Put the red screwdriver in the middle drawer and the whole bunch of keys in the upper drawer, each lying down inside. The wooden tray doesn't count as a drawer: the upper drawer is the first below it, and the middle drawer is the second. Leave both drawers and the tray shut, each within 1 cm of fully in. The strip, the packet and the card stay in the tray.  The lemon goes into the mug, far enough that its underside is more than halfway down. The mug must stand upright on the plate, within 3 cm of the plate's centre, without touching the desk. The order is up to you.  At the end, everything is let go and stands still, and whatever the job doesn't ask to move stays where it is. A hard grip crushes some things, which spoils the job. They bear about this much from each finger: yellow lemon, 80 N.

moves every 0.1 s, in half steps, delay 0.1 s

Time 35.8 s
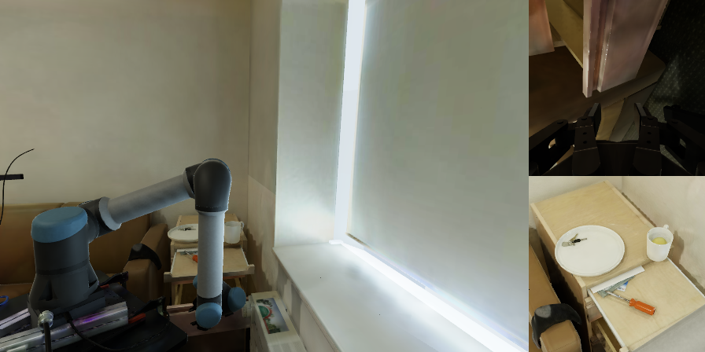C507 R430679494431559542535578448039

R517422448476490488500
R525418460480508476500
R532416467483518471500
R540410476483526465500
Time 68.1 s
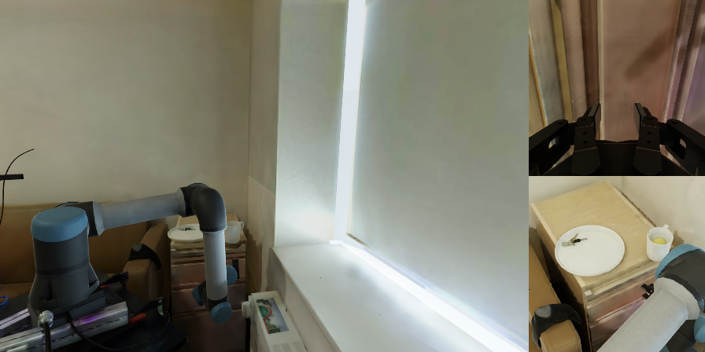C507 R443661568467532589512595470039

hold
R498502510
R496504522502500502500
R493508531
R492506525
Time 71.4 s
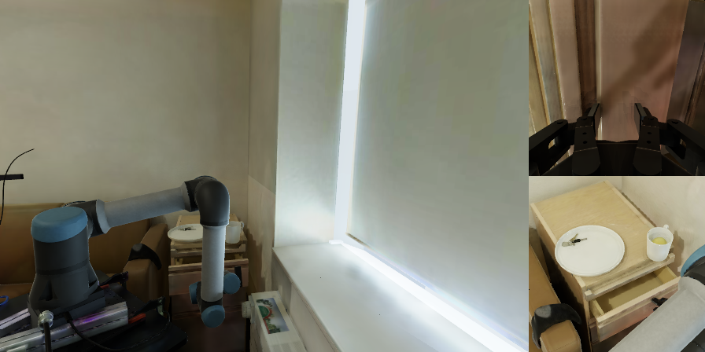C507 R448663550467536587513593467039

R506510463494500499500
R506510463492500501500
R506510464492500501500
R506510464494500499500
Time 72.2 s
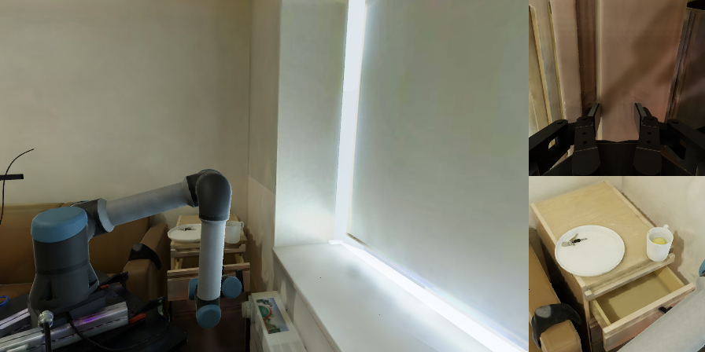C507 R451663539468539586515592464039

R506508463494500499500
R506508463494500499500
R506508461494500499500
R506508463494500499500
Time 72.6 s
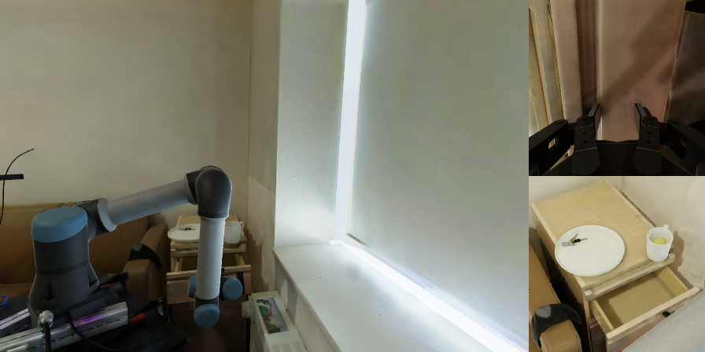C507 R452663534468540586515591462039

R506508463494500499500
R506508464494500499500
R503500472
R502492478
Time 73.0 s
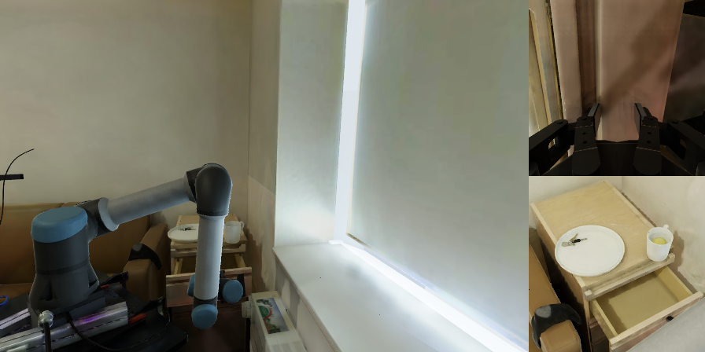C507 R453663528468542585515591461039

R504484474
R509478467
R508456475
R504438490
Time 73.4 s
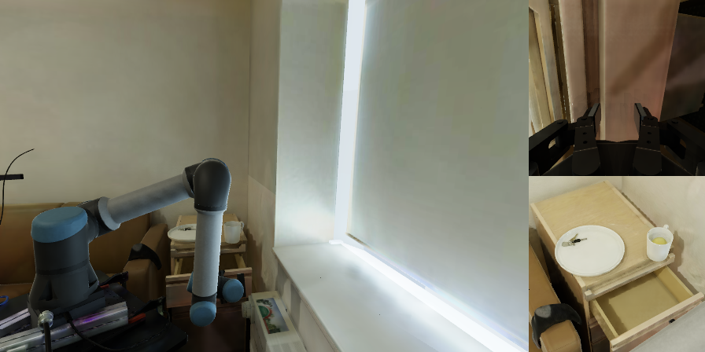C507 R454660523468543584515590460039

R486412512490500496500
R469398525483498493500
R449394538473498490500
R440400545472496487500
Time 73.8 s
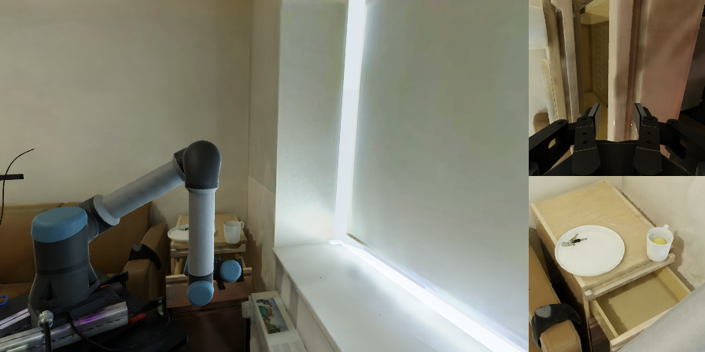C507 R451645525469550581517587453039

R433406548468496487500
R435404550468496485500
R435404550468498485507
R435404550470498485507
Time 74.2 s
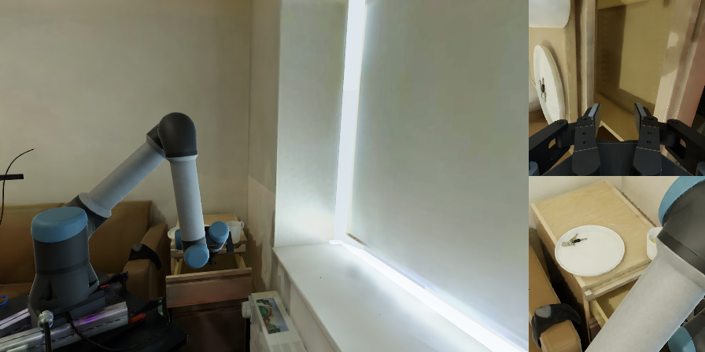C507 R439628533472568568525574437039

R433404548470498487507
R433404548470496487500
R433404548468496487500
R433404550468496487500
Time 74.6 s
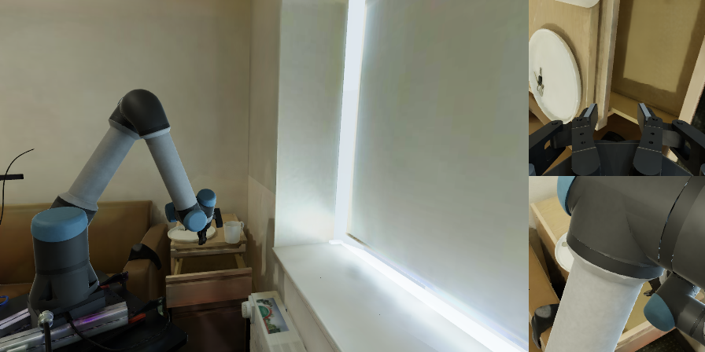C507 R427611542477582553532557425046

R458436532481498491500
R484470514493500495500
R500496500
hold
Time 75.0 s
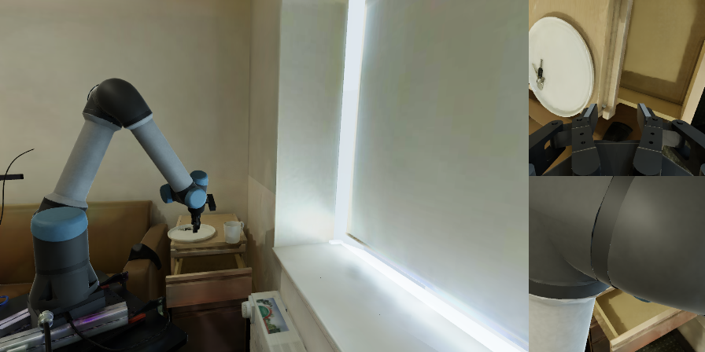C507 R420601547481588543535547419046

R500496502
R500496502
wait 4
R501500506
R505502521498498500500
R509508544492498501500
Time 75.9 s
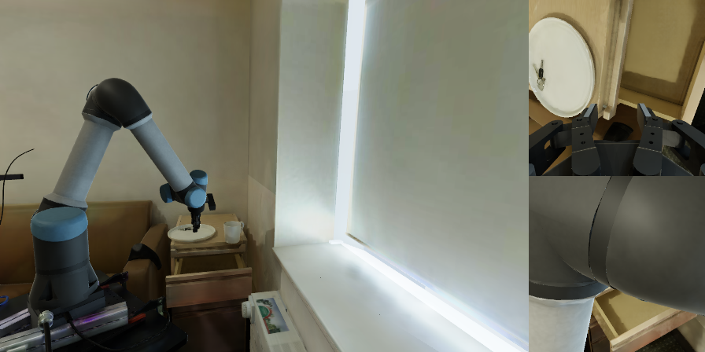C507 R420601548481589543536547419046

R511514569488496500500
R508520588484496499500
R501524608482496499500
R492528622478496496500
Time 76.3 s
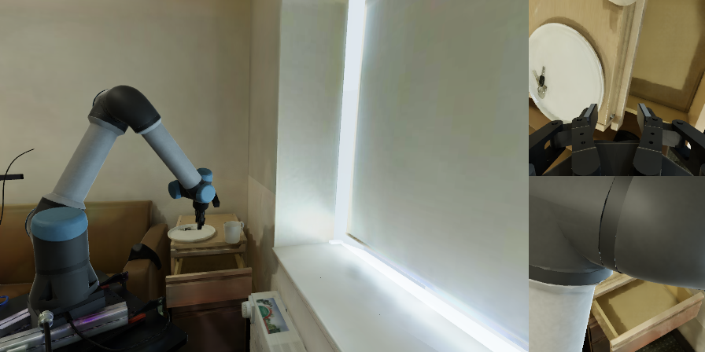C507 R422602561481591536538540417046

R480530633477494494500
R465532638475492492500
R449534640477494492500
R435534637477494490500
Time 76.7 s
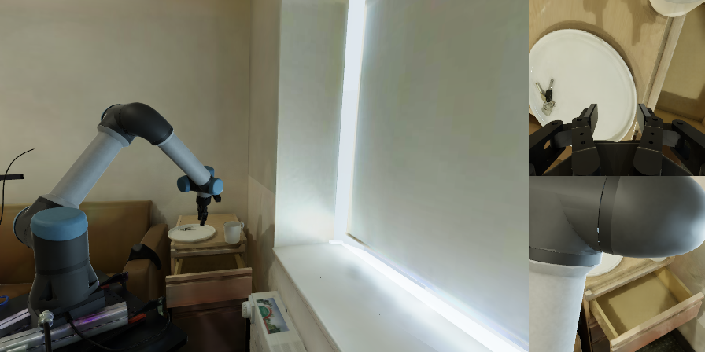C507 R418606586484596522543527413046

R422534627480494489500
R414534616480492489500
R408532600482494487500
R409530584484494487500
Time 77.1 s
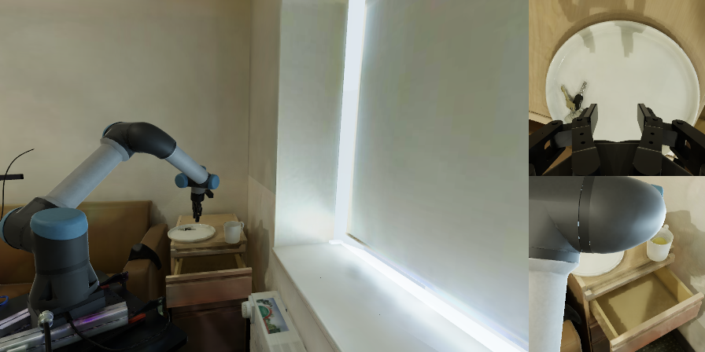C507 R406610607490599511547514413046

R414528569486496488500
R424526552489496490500
R442522535491496492500
R465518518495498495500
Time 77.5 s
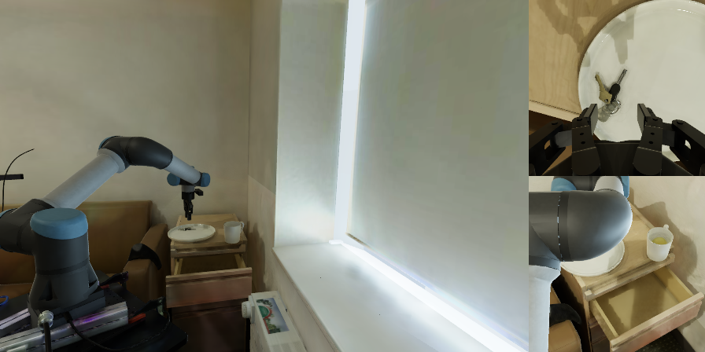C507 R390613622498600502550503414046

R485514506
R496514497
R499512496
R499512496
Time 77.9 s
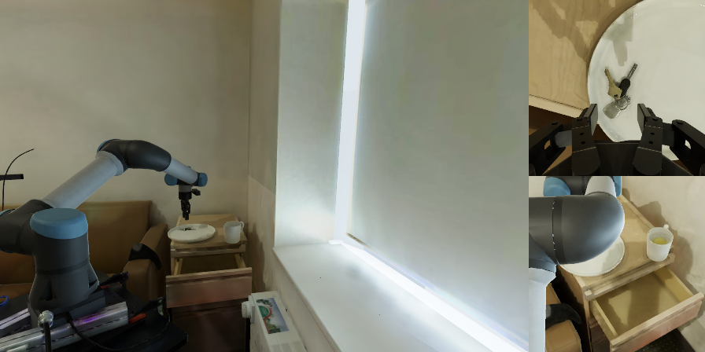C507 R386614624500600501551500414046

R498510498
R500510498
R500508498
R500504498
hold
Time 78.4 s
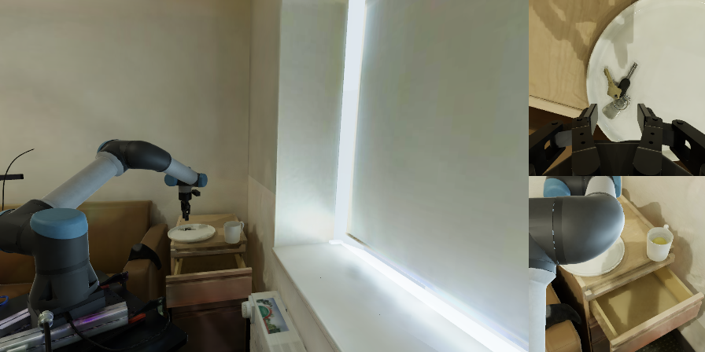C507 R386615624500600500551500414046

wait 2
R504512501
R508524503
R511532506
R513530508
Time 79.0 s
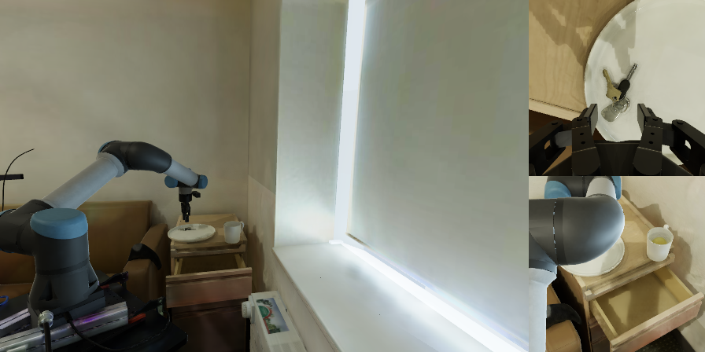C507 R386618624500600500551500414046

R515528509
R513526506
R510528504
R506528503
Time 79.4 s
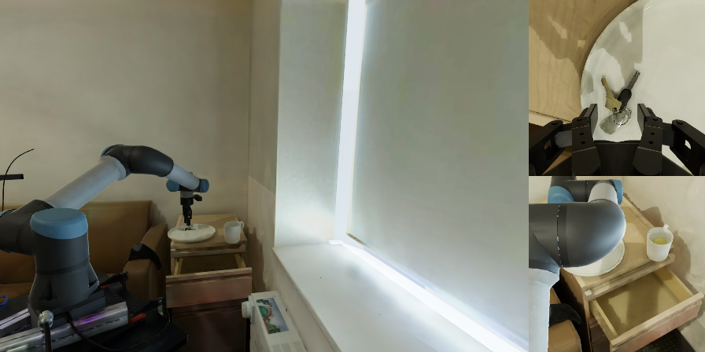C507 R388623625500600500551500414046

R504532503
R504526501
R504518501
R504510501
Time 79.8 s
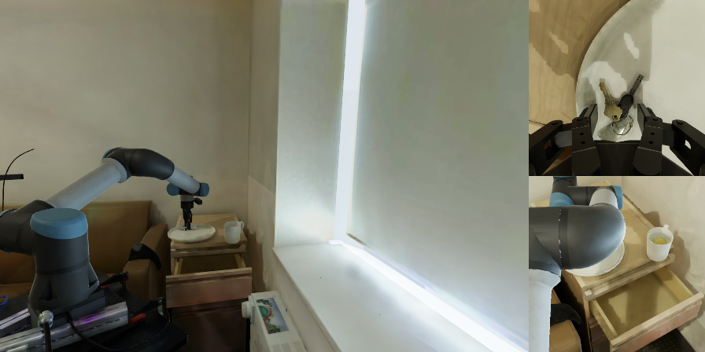C507 R388628625500600500551500414046

R502506500500500500495
R504504501500500500495
R504502501500500500489
R502502500500500500494
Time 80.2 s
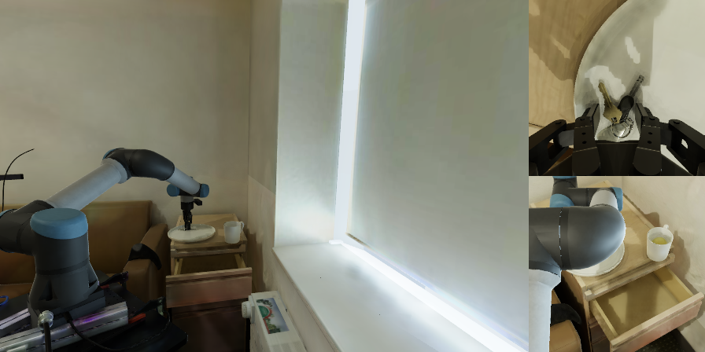C507 R388629625500600500551500414041

R502498500500500500488
R502498500500500500494
R502498500500500500489
R502500500500500500494
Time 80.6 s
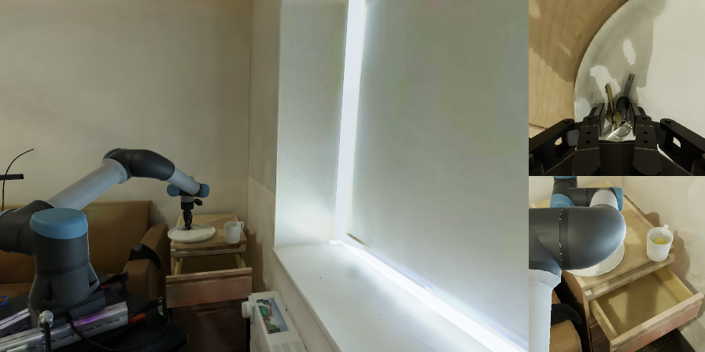C507 R388629625500600500551500414029

R502500500500500500488
R500500498500500500493
R500500498500500500477
R500500498500500500482
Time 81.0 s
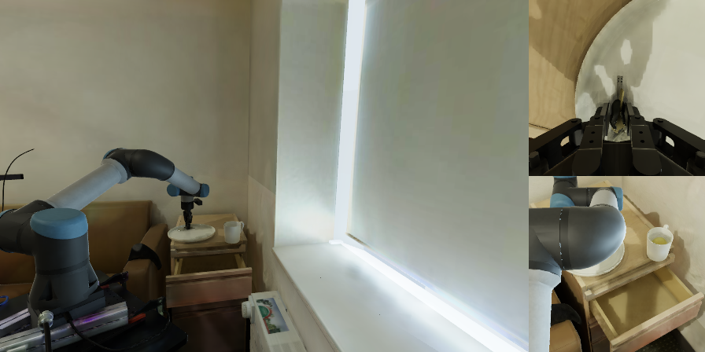C507 R388629626500600500551500414018

R500502498500500500483
R500502498500500500483
hold
hold
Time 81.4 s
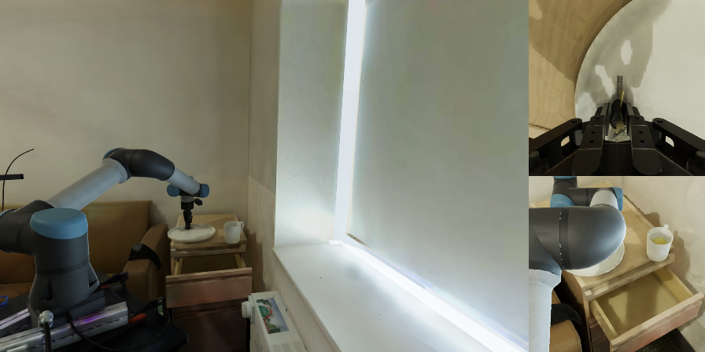C507 R388629626500600500551500414017

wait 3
R500480498
R500458498
R505426483
R509406469
R515396448
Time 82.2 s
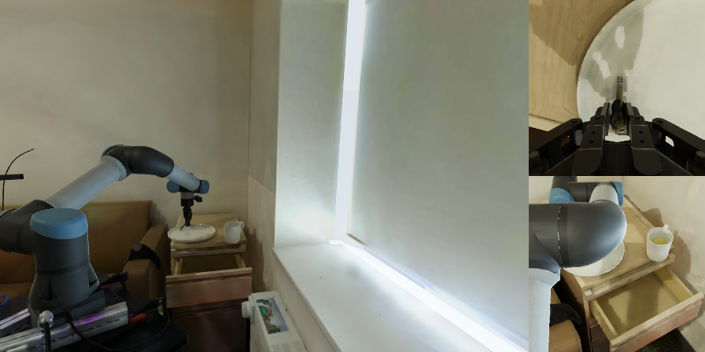C507 R389622624500600500551500414017

R516400440
R517404432
R519404434
R513434460
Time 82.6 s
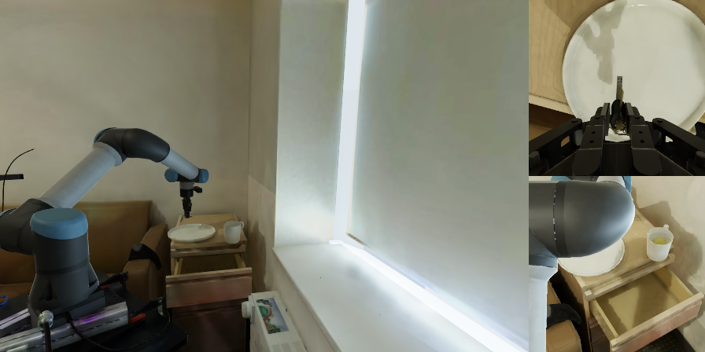C507 R391606612500600499551499414017

R507464485
R500490502
R500492500
R500490502
R500490502
R500492502
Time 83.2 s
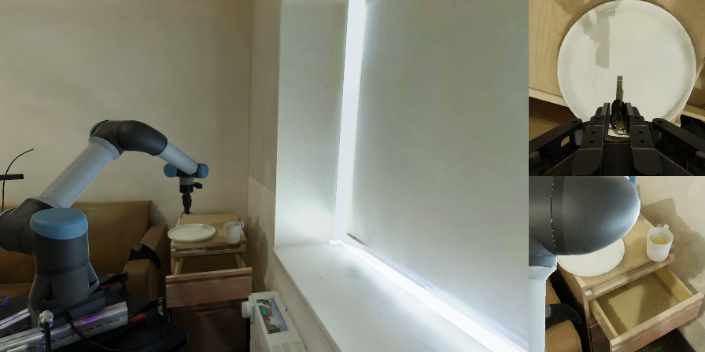C507 R392600608500600500551500414017

R500496500
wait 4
R507500495
R522508475500504500490
R545516447500510500490
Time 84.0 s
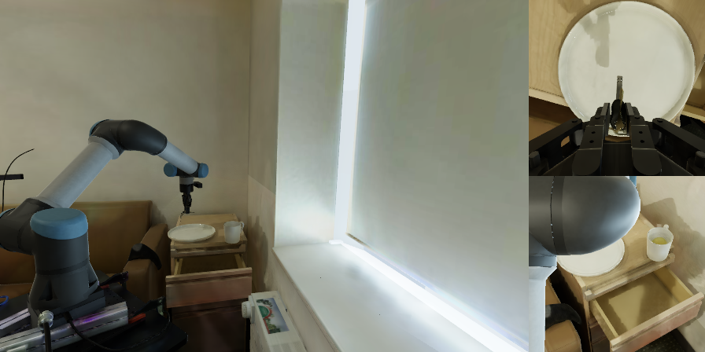C507 R393600608500600500551500414017

R565526415500514500490
R575530389500518500490
R577534365500520500490
R571534350500522500490
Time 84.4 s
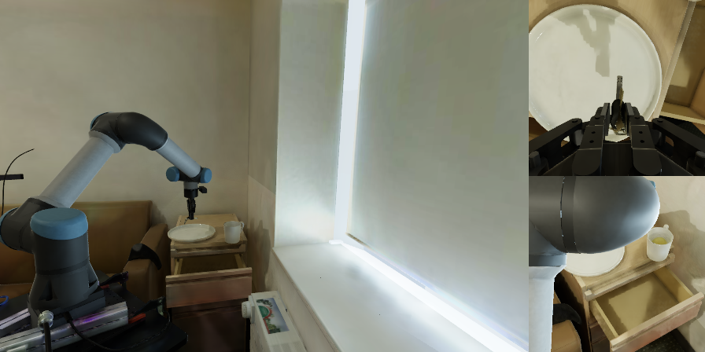C507 R404604591500600500543500410017

R562534342500520500490
R546532341500520500490
R533528349500518500490
R520524367500516500490
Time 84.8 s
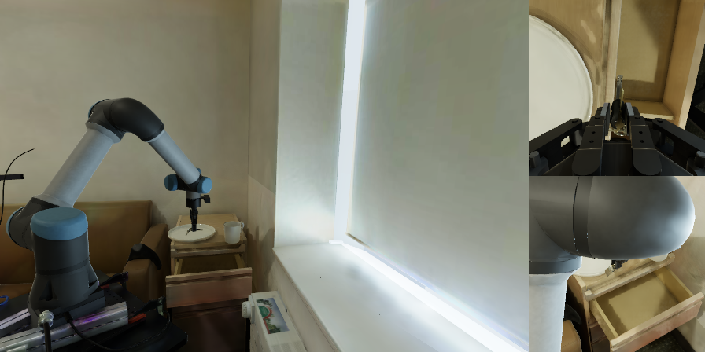C507 R415611562500600500531500405017

R511518398500512500490
R504512436500508500490
R503504472
R501502492
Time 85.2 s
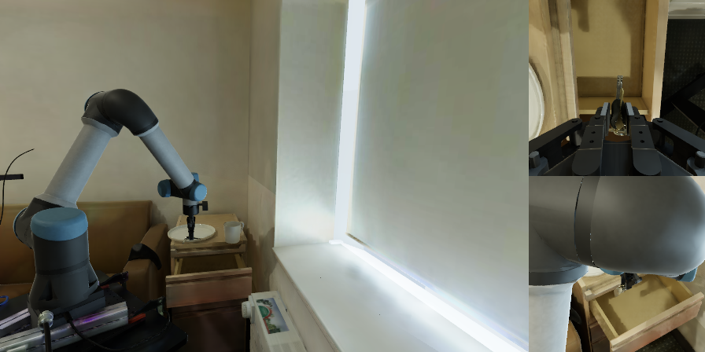C507 R416613546500600500524500403017

hold
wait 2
R505514505
R520550515
R536600526
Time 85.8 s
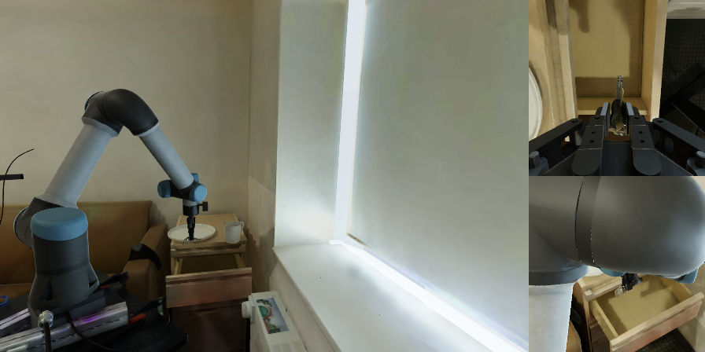C507 R417614545500600500524500403017

R548648530
R548680526
R544696515
R534688504
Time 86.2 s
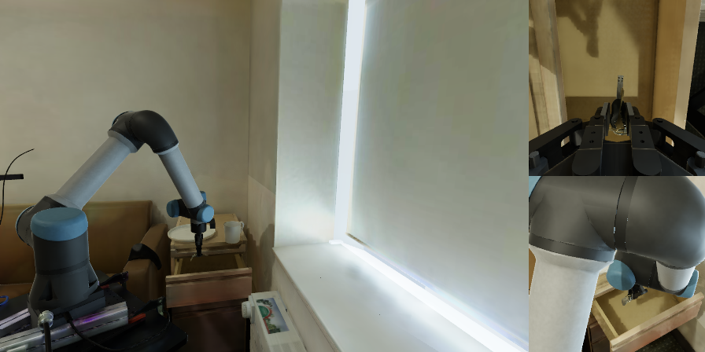C507 R425641551500600500524500403017

R523658494
R511606492
R503552494
R500518498
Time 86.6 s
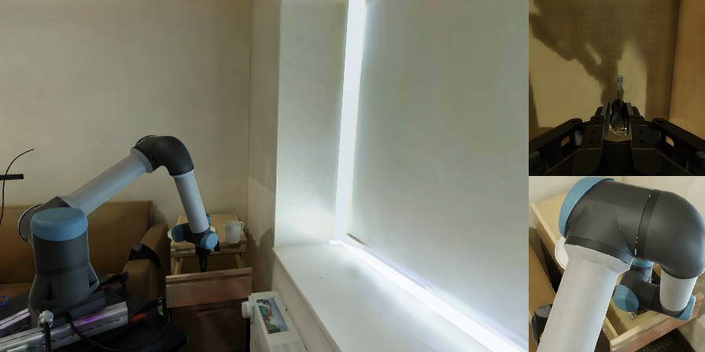C507 R429666551500600500524500403017

R498506498
R498506498
R498508498
R498506498
R498504498
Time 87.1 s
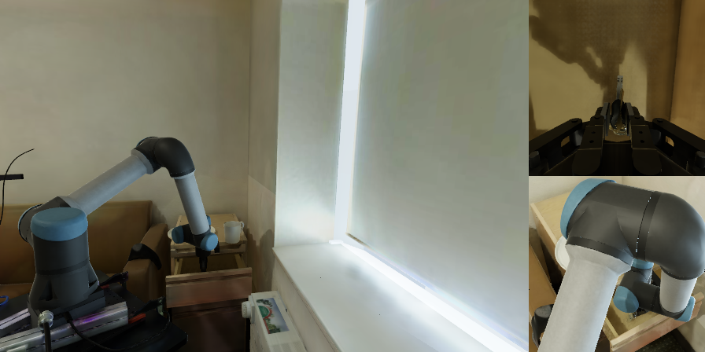C507 R430667551500600500524500403017

hold
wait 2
R500514500
R500526500
R500534500
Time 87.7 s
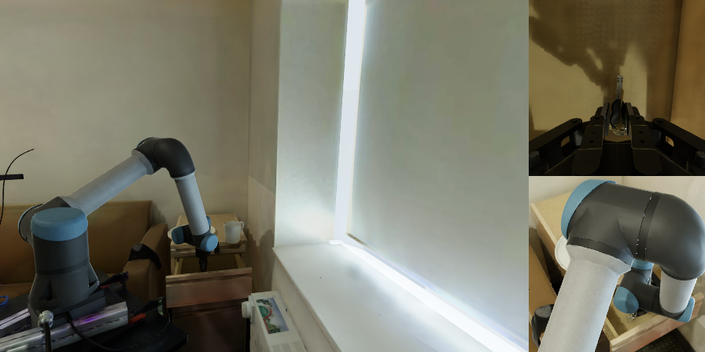C507 R429668550500600500524500403017

R500526500
R500518500
R500512500
R500508500500500500521
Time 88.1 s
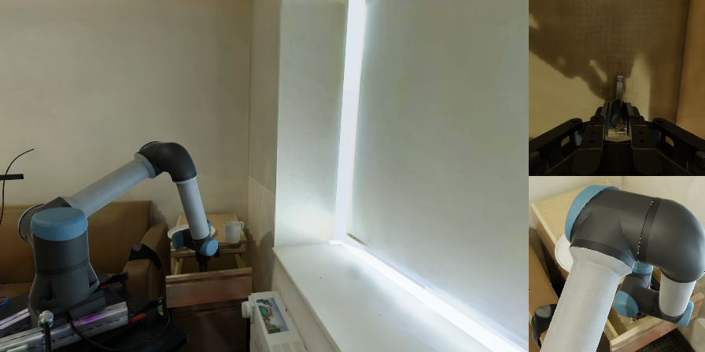C507 R429673550500600500524500403017

R500504500500500500521
R502502500500500500521
R502500500500500500513
R500500500
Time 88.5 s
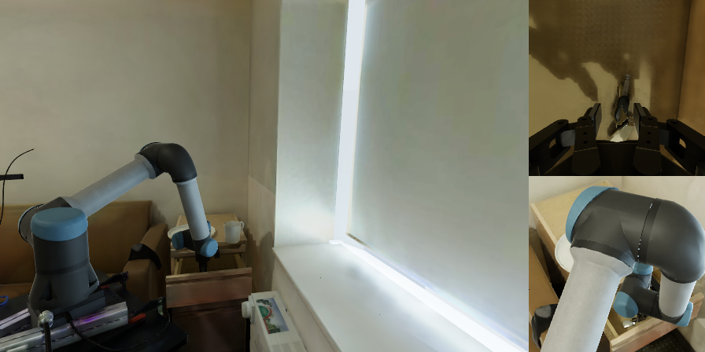C507 R429673550500600500524500403038

hold
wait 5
R500472500
R500444500
R502400502
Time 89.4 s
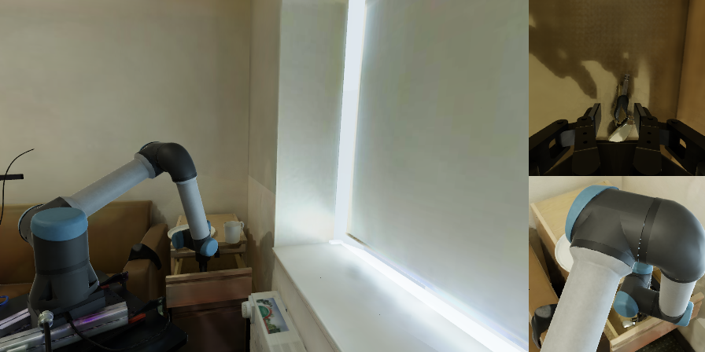C507 R429671550500600500524500403038

R502380502
R501366494504500501500
R499370484506498501500
R496382453517490507500
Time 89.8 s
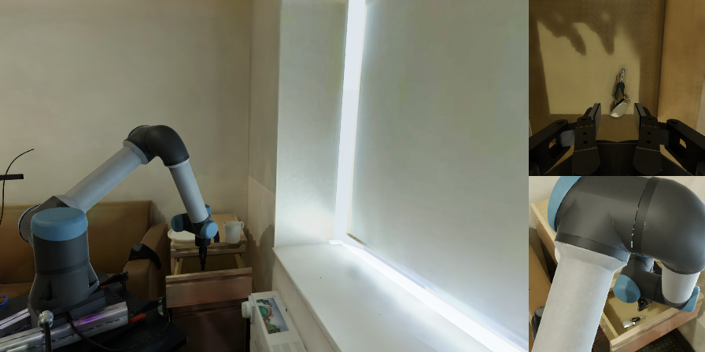C507 R429650549499600500524501403038

R493392430525482510500
R492402412531480511500
R492404414531480511500
R492406412531480511500
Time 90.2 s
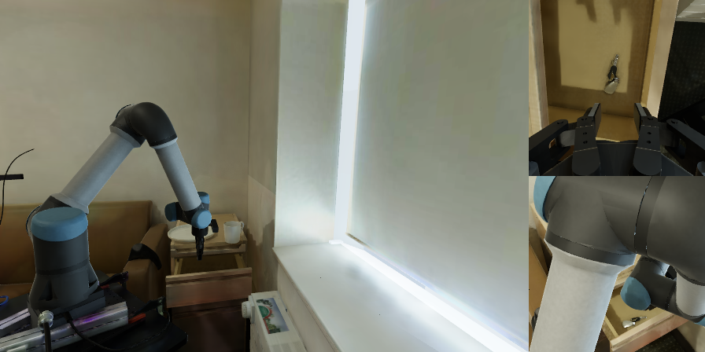C507 R427631536492599515533516407038

R492404412531480511500
R492404412531480509500
R492404412531480511500
R497440445519488505500
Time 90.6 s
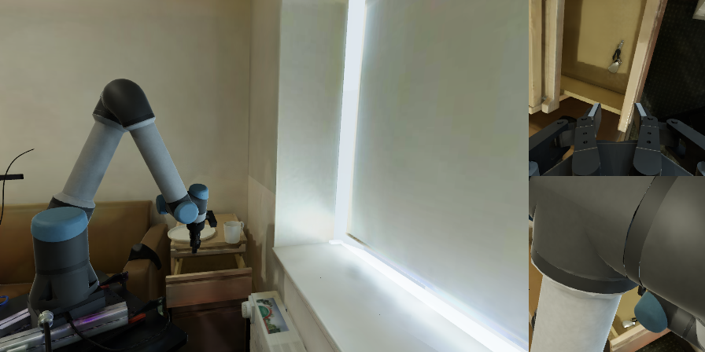C507 R425615519482593532543537417038

R502472478508496501500
hold
hold
hold
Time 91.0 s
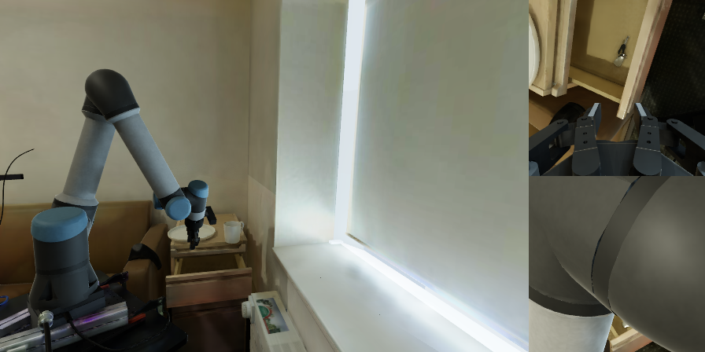C507 R425609515479591536545542421038

hold
R504506501502498502500
R513524504503494505500
R525554508506488511500
R535582510510484516500
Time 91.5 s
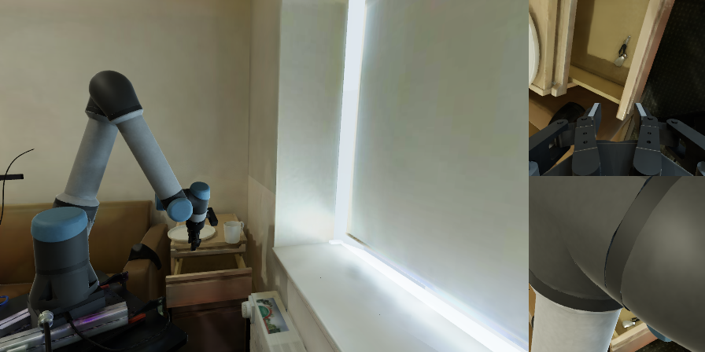C507 R426612515476590537546544423038

R541608507515480519500
R542628503519480519500
R536644500523480522500
R529652495525484520500
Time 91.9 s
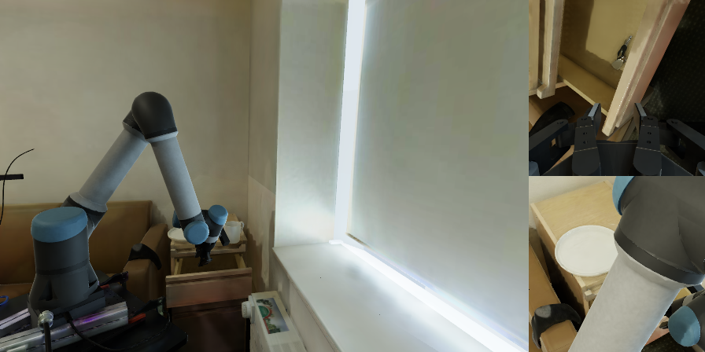C507 R434632516462582542549556434038

R518650491525486518500
R509640485526490516500
R500622486524492514500
R496596487519496509500
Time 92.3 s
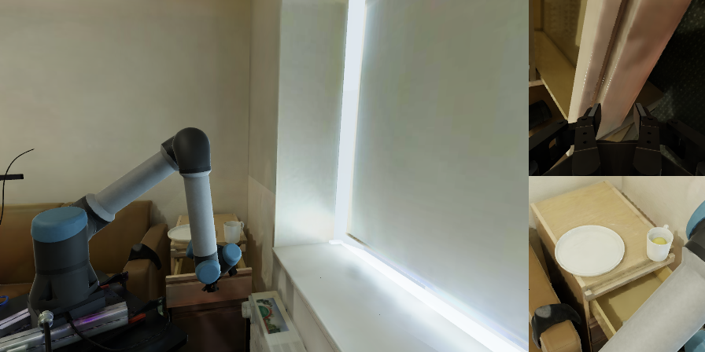C507 R437658515449570551547572448038

R495562493511498506500
R497528495
R498510498
hold
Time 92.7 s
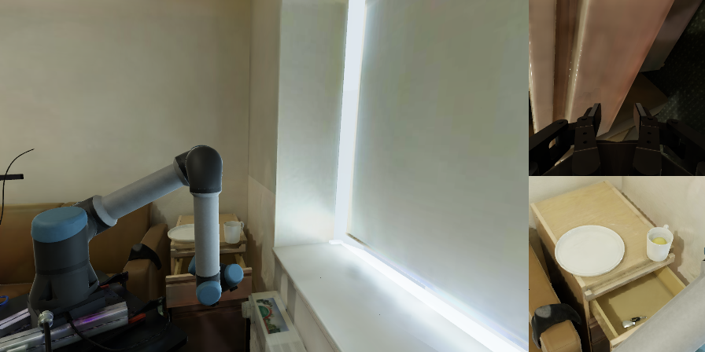C507 R436668514446564554545577454038

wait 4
R496500512
R494500523
R491500531
R491500533
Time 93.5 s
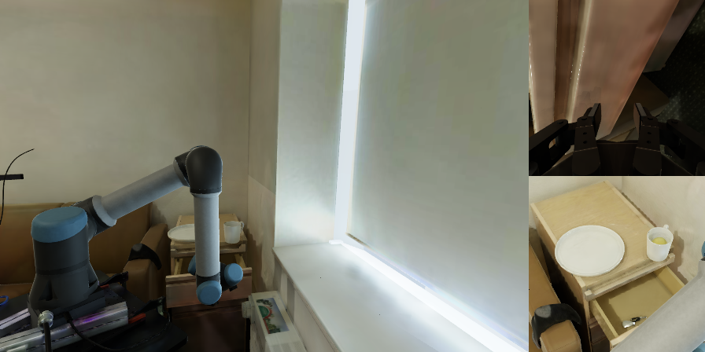C507 R436668516446564555545577454038

R491500533
R491500533
R491502531
R491500531
